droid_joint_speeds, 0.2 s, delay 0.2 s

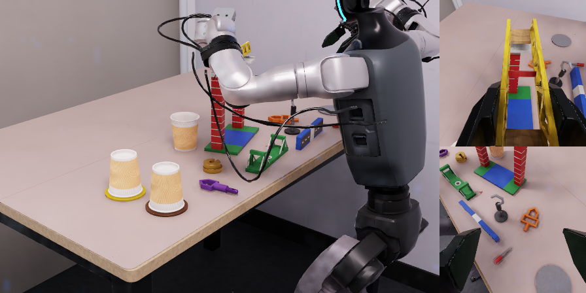R joints 3 -81 -40 11 37 28 89, 229 -294 208, 48 65 -59, 80 -60 -1, 82. L joints -82 48 -30 7 -48 57 -49, 347 -2 223, 26 -86 -45, -95 -30 2, 36. Camera -489 1169 564, 55 -75 -37, -80 -60 1

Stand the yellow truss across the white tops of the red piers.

[0.00, 0.00, 0.00, 0.00, 0.00, 0.00, 0.00, 0.00, 0.17, 0.00, 0.02, -0.11, 0.02, -0.11, 0.08, 0.71]
